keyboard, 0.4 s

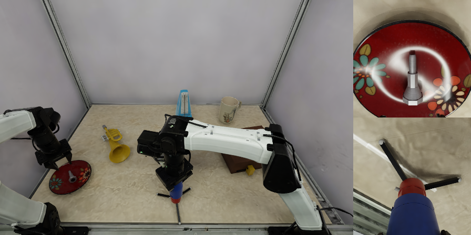R -5 539 297, 1 100 -1, 79 0 61, 47. L -444 569 394, 0 100 0, 74 0 68, 37. Camera 659, 0 64 77, 100 0 0

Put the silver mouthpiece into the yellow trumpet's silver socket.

R> f9 x45 L> x1
